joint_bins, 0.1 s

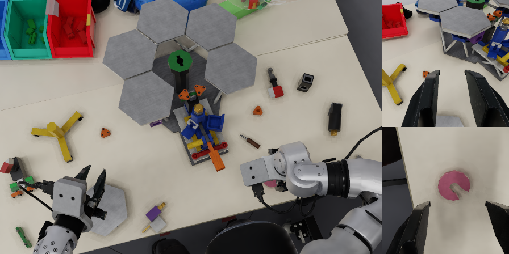R joints -65 -71 65 -42 8 73 67, 207 -156 55, 1 0 -100, 100 0 1, 55. L joints 25 74 54 -33 -84 44 -17, 262 215 208, 82 -42 -39, -46 -89 0, 26. Camera 83 70 929, 30 -7 -95, -22 -98 0

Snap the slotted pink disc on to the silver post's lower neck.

129 128 128 129 127 128 127 172 128 128 128 128 128 128 128 77
